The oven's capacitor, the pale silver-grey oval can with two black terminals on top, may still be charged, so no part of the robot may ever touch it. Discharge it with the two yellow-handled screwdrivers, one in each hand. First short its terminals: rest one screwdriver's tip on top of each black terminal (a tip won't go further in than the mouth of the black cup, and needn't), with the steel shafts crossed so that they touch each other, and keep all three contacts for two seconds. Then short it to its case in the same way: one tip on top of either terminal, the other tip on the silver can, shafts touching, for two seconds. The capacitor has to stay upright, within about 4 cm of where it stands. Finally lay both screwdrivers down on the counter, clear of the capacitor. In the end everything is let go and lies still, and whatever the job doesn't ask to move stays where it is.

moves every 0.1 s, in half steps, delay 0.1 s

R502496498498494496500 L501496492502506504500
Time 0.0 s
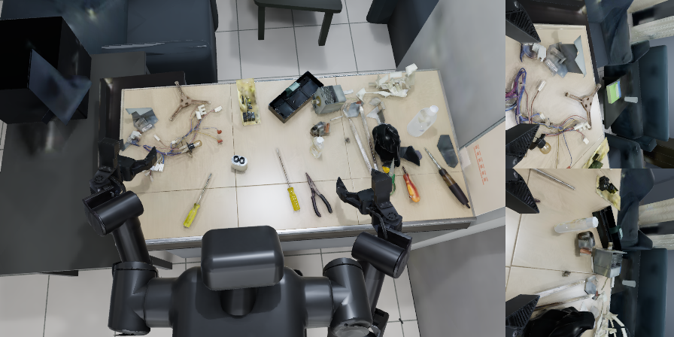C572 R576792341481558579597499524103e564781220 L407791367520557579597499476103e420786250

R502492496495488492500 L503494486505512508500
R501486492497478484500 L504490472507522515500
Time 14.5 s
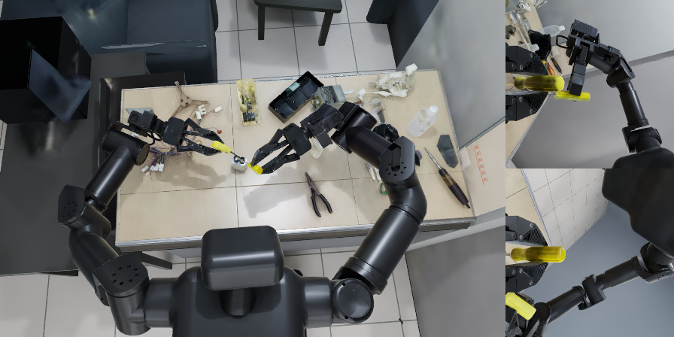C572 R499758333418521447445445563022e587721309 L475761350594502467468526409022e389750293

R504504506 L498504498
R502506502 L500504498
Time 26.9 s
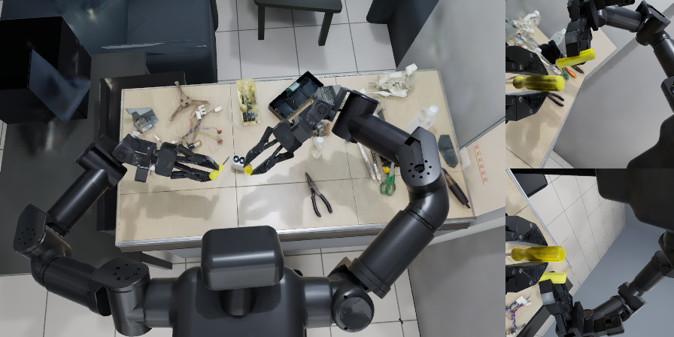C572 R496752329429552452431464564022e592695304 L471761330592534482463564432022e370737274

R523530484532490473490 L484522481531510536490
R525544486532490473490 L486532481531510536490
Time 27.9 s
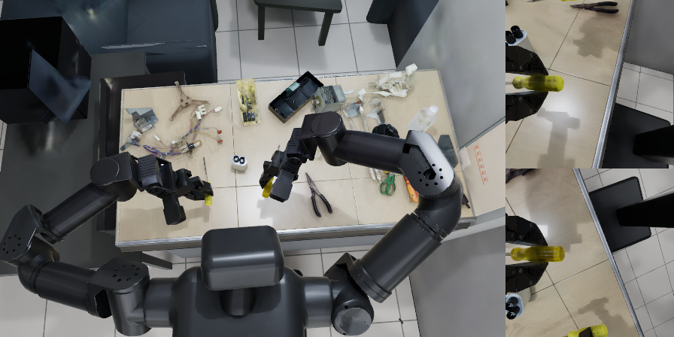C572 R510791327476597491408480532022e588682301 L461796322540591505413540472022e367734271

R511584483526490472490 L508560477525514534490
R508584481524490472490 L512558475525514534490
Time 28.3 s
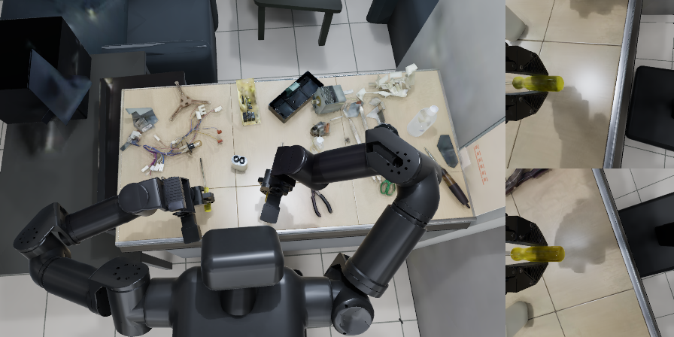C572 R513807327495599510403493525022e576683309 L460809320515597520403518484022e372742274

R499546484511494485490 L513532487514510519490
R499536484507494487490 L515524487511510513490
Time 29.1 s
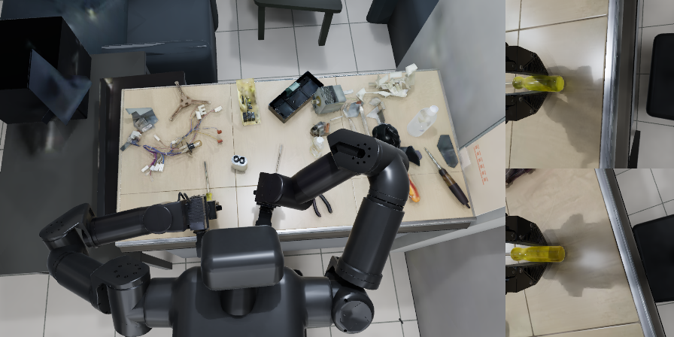C572 R513817325506598519402502521022e566690315 L460817318500595530401503490022e378751277

R498500494 L506500500
R498500494 L506500500
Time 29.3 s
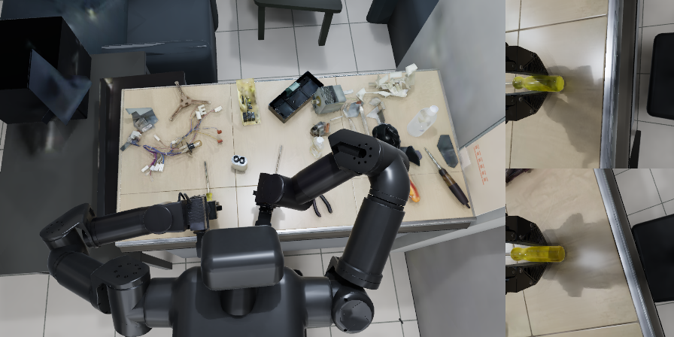C572 R513817325506598519402502521022e566691315 L460817318500595530401503490022e378751277

R500500494 L506500500
R500500494 L506500500
R500500496 L506500500
R500500496 L506500498
L506500498
L506500498
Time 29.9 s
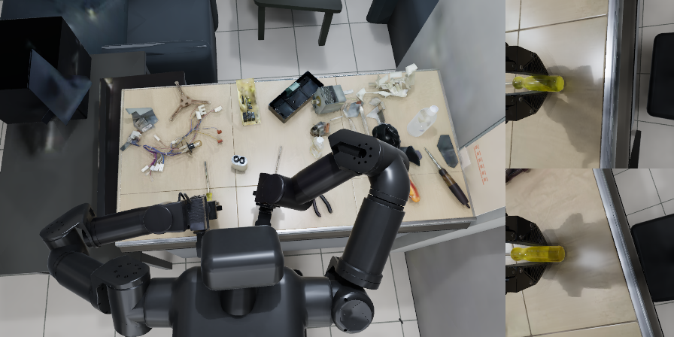C572 R513817325506598519402502521022e566691315 L460817318500595531401503490022e378751277

L506500498
L506500500
L506500500
L506500498
L506500498
R500500500500500500517 L506500498500502498517
R500500500500500500517 L506500498500502498517
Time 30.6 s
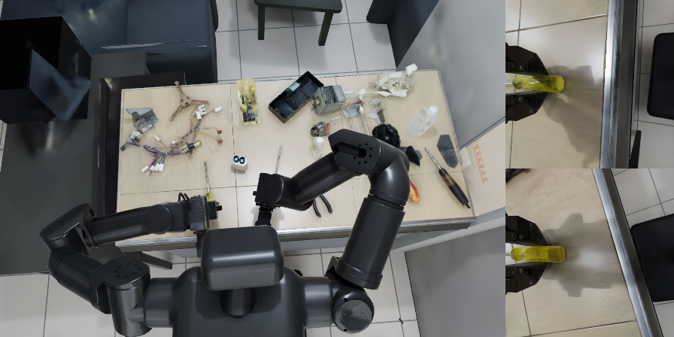C572 R513817325506598518402502521023e566691315 L460817318500595531401503490023e378751277

R500500500500500500515 L506498500500502498515
R500500502502500500506 L504496502502502500506
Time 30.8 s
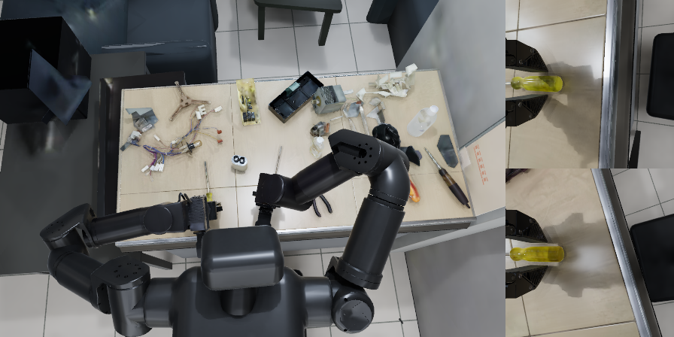C572 R513817325506598518402502521036e566691315 L461817318501595530400504491037e378751277

L504496502
L502496500
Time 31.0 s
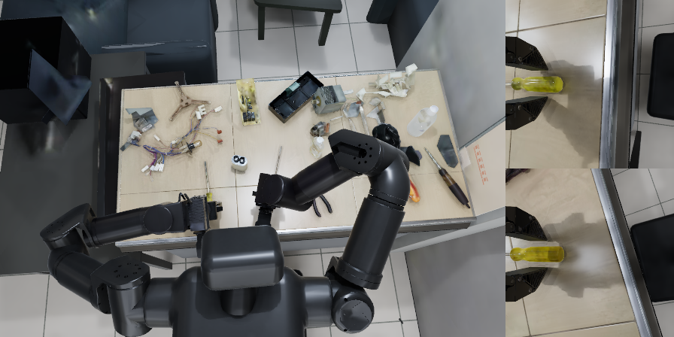C572 R513817325506598519402502521038e566691315 L461817318501595531400504491037e378751277

hold
hold
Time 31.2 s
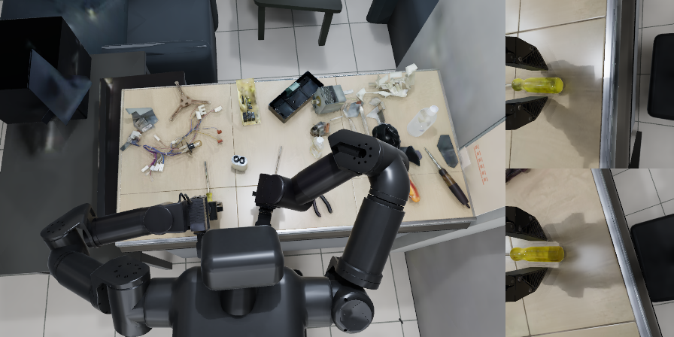C572 R512817325506598519402502521038e566691315 L461817318501595531400504491037e378751277

R500492500500500500509 L500492500500500500509
R500484500500500500509 L500484498500500500509
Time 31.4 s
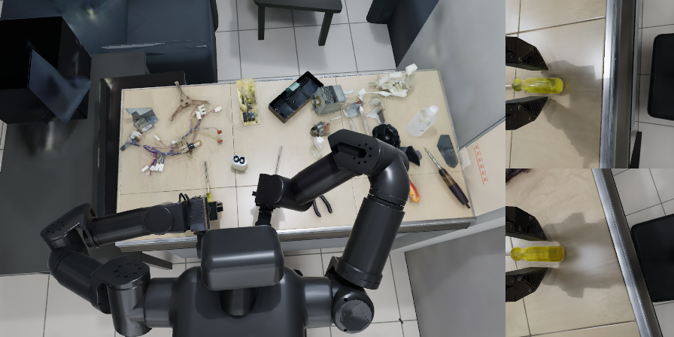C572 R513817325506598519402502521040e566690315 L461816318501595531400504491039e378751277

R498458498500500500510 L500460496500500500510
R496438496500500500506 L500438494500500500506
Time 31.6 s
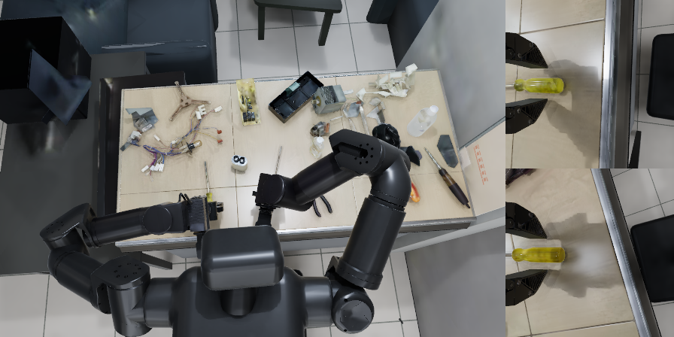C572 R513814324507598518402503521046e568688314 L461813317501595530400503491046e378750277

R494422499e534460473 L500424496
R494418499e538462471 L500420496
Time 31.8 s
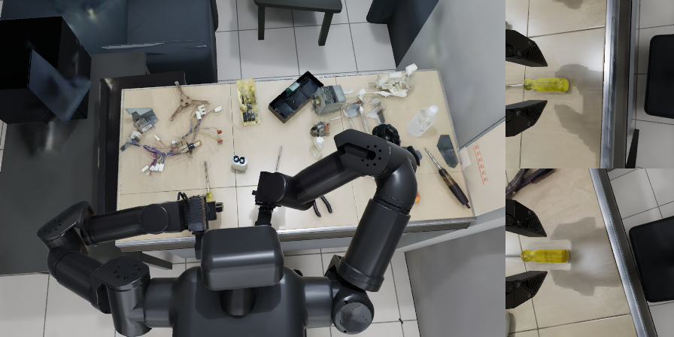C572 R513807323507598518402503521049e570684311 L461806316501596529400503492049e377748279

R492436501 L500438498
R492456503 L502458500e494470519
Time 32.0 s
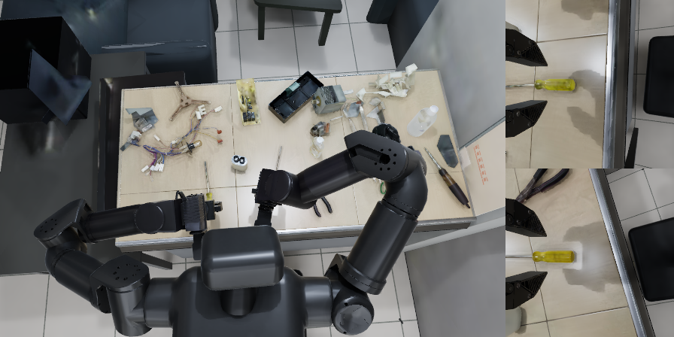C572 R512800323506598518402503521050e573681309 L461799315501595530400504492049e377746280

R498478500 L500480500e495476514
R498490500 L499490506
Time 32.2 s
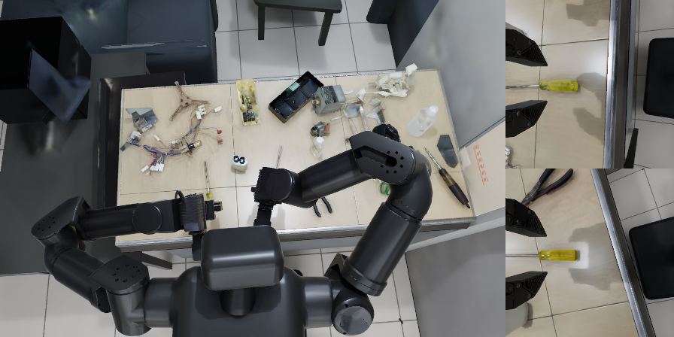C572 R512798323506598518402502521050e574680308 L461797315501595530400504492049e376744281

hold
hold
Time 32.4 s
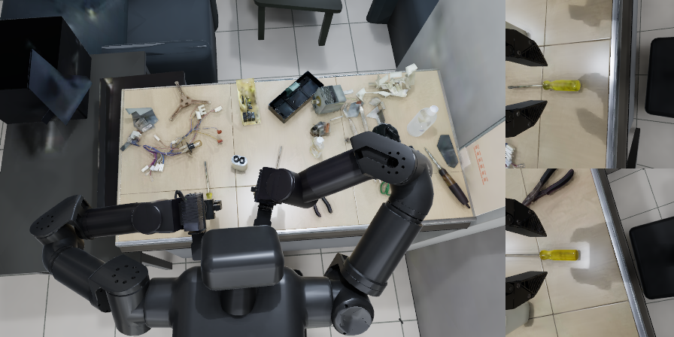C572 R512798323506598518402502521050e574680308 L461797315501595531400504492049e376744281

hold
hold
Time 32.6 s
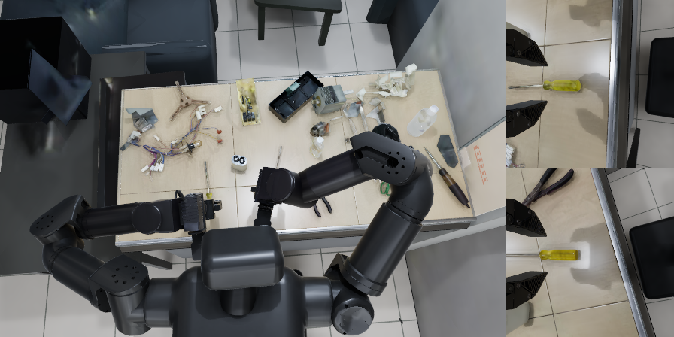C572 R512797323506598519402502521050e574680308 L461797315501595531400504492049e376744281

hold
hold
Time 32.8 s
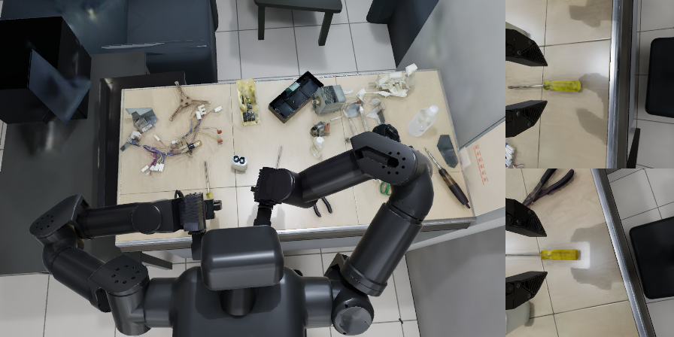C572 R512797323506598519402502521050e574680308 L461797315501595531400504492049e376743281

hold
hold
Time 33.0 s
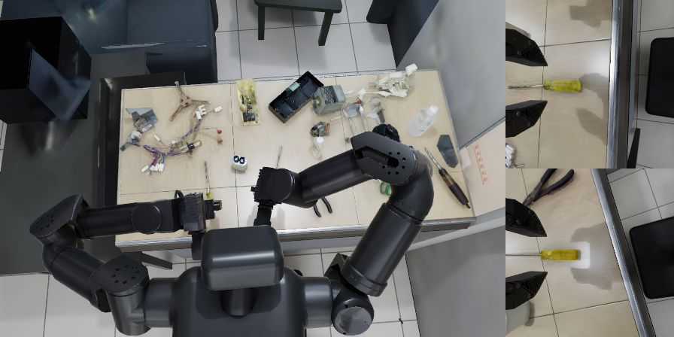C572 R512797323506598519402502521050e574680308 L461797315501595531400504492049e376743282

hold
hold
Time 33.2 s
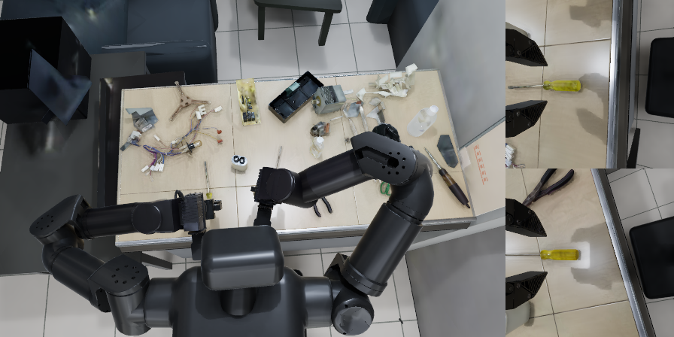C572 R512797323506598519402502521050e574680308 L461797315501595531400504492049e376743282

hold
hold
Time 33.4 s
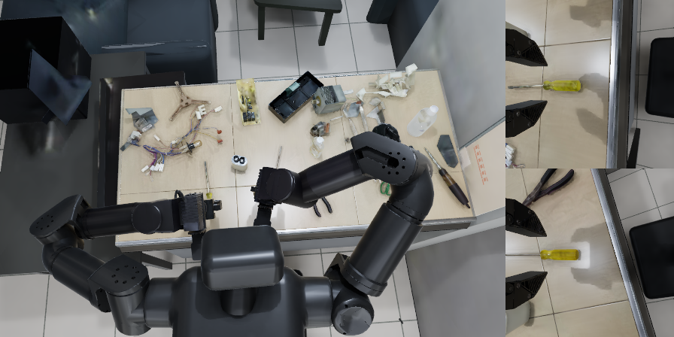C572 R512797323506598519402502521050e574680308 L461797315501595531400504492049e376743282

hold
hold
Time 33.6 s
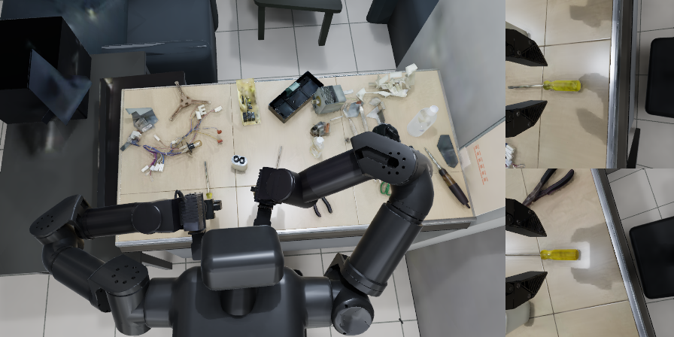C572 R512797323506598519402502521050e574680308 L461797315501595531400504492049e376743282

done
